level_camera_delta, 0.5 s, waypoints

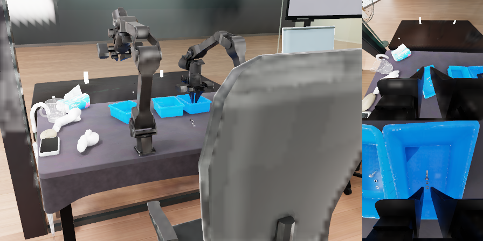R 67 476 1537, -2 100 2, 91 1 41, 14. L -265 242 1385, -29 64 71, 93 1 37, 12. Camera 521, 0 35 94, 100 0 0

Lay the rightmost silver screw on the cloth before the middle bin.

R519449443508500507501 L500500500500500500501
